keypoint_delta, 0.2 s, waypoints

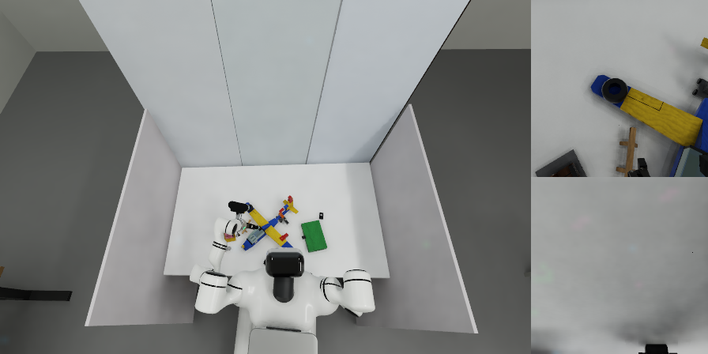R -18 1500 272, -74 50 45, -52 0 -86, 22. L -109 1407 443, 22 93 28, 94 -13 -30, 62. Camera 1522, -2 89 46, 100 2 0

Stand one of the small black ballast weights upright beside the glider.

R500501501507498511493498489
